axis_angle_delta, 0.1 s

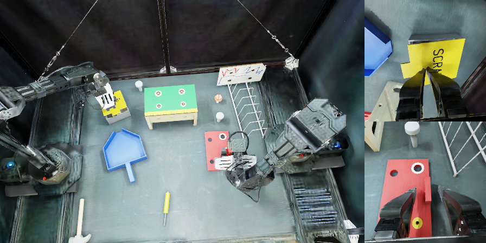R 19 -225 30, 79 -3 -62, -3 -100 0, 40. L 235 236 89, 0 -1 -100, 93 36 0, 0. Camera -287 -20 983, 42 -2 -91, -9 -100 -2

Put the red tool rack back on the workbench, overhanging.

right rotation: -0.03 -0.55 0.83 0.1
left position: -0.8 0.2 -1.3; rotation: 0.44 0.62 -0.65 1.3
